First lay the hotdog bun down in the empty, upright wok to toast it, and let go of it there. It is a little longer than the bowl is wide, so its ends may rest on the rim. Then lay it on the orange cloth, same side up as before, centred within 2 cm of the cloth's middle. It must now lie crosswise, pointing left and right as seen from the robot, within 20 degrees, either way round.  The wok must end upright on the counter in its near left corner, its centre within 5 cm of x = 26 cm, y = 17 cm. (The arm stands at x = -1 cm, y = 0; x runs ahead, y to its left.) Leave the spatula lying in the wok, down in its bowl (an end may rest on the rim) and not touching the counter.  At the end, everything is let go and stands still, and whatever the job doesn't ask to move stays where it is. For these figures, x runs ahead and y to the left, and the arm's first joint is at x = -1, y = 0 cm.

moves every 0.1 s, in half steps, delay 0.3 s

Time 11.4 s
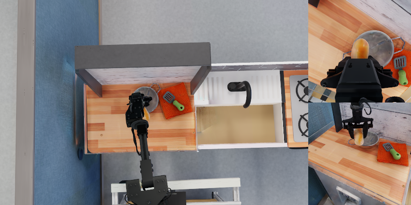C584 R488776276499600502416500446033

R508502509498496501490
R507502510498494501490
R507502510
R507504510498496501490
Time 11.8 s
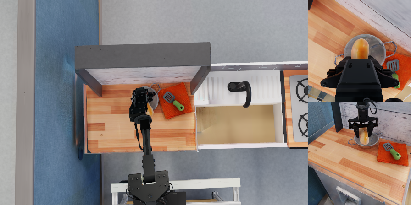C584 R490777279499600503417501444033

R506502508
R503500503
hold
R498496501
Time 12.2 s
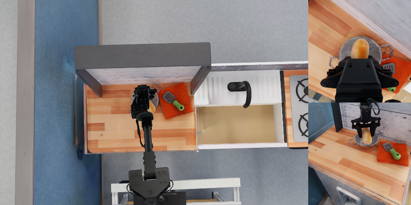C584 R492778281499600503419501441033

hold
hold
hold
hold
R495510504
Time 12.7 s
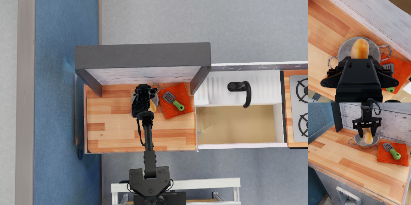C584 R492778282499600502419501441033

R493522509
R495524509
R497518503
R499510503502500499519
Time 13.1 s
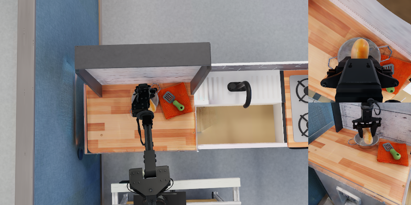C584 R492779282499600501419500441033

R496508502502500499519
R498506501500500500513
hold
hold
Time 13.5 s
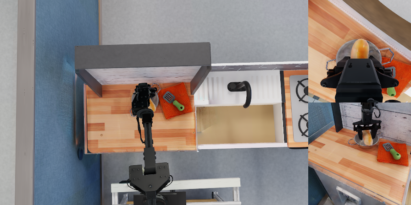C584 R492781282499600500419499441043

hold
hold
R499486503
R500472500
R500462500
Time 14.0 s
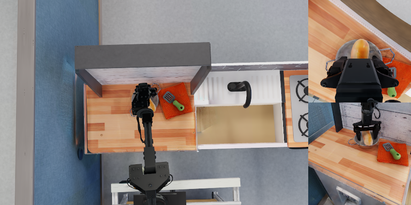C584 R492782282499600500419499441050

R500458500
R498470501
R500484500
R499494498
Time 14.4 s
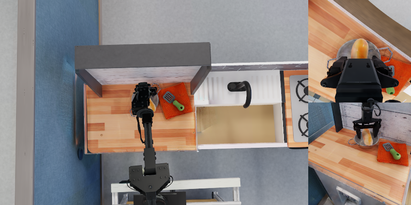C584 R492779283499600500419499441050

R499494498
R502494499
R502494499
R500496500
hold
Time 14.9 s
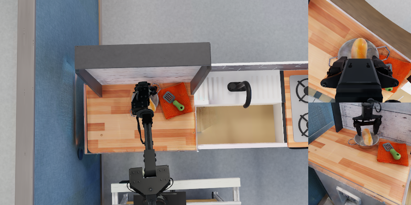C584 R492776283499600501419500441050

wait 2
R506508493
R511516489500502500500
R508528494
R506538498
R504532500
